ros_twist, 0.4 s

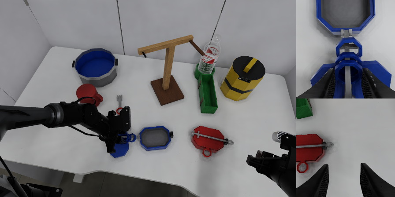R 207 -338 205, 61 -9 -79, -15 -99 0, 36. L 245 88 60, 10 -37 -92, -97 -26 0, 31. Camera 20 -46 716, 52 9 -85, 17 -98 0

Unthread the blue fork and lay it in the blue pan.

right_twist: {linear: {x: 0.000, y: 0.000, z: 0.000}, angular: {x: 0.00, y: 0.00, z: 0.00}}
right_gripper: {position: 0.036}
left_twist: {linear: {x: 0.000, y: 0.013, z: 0.016}, angular: {x: 0.04, y: 0.03, z: 0.09}}
left_gripper: {position: 0.026}
